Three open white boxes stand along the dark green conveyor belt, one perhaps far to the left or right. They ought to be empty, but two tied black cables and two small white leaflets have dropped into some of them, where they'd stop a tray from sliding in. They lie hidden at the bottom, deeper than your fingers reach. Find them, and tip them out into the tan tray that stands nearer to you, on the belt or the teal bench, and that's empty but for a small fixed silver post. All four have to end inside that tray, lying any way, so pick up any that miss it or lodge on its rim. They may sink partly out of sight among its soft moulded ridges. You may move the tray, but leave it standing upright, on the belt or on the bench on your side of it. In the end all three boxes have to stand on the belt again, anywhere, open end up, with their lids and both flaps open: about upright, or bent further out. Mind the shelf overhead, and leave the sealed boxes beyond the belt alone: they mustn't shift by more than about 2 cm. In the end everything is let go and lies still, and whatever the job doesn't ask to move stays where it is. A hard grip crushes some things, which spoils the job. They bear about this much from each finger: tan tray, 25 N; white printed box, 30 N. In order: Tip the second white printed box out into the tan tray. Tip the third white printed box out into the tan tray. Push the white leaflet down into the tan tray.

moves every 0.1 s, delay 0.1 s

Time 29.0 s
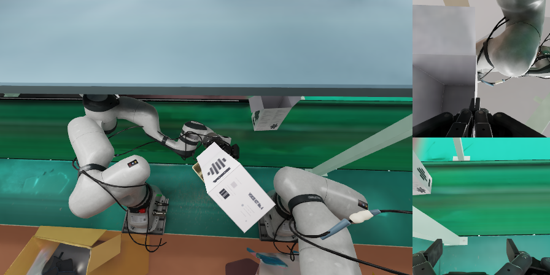C562 R676622303505586551600498493089e572586206 L527640297543448426575475561003e386631353

L477495515509497497497
L477496512508497496497e480478487
L480499510510496493497e485483488
L474499520513495491497
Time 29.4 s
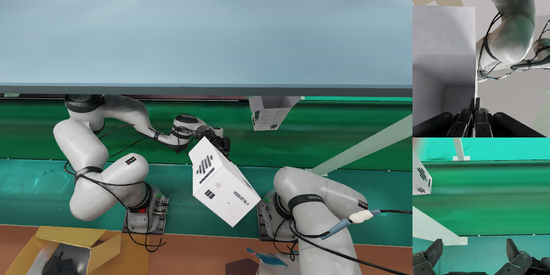C562 R676622303505586551600498493089e572586206 L518639303544455422568461562003e376624348

L469497524512494490497
L470501521511494489497
L473503519511495488497
L474504521512495488497
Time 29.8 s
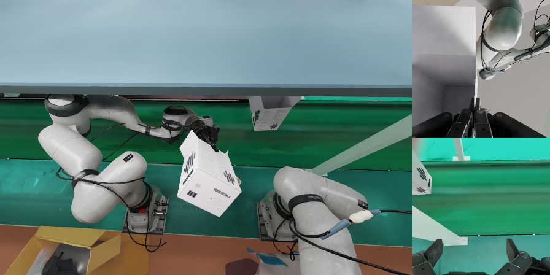C562 R676622303505586551600498493089e572586206 L508638311546461420557443560003e368620341

L473505522513495489497
L473505522514494490497
L473505521515494490497
L474506521516494491497
